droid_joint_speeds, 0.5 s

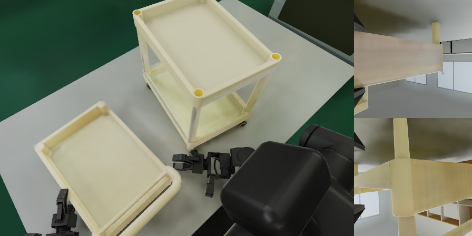R joints 20 -17 14 -100 84 -26 -17, 351 -41 85, 74 68 -2, 5 -4 100, 74. L joints -28 49 -45 -49 125 38 -45, 527 333 102, 78 -62 2, -1 1 100, 76. Camera 112 164 980, 37 -34 -86, -68 -73 0

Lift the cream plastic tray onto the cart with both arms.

[-0.11, -0.04, 0.15, 0.07, 0.05, 0.15, -0.05, 0.30, 0.00, 0.00, 0.00, 0.00, 0.00, 0.00, 0.00, 0.67]
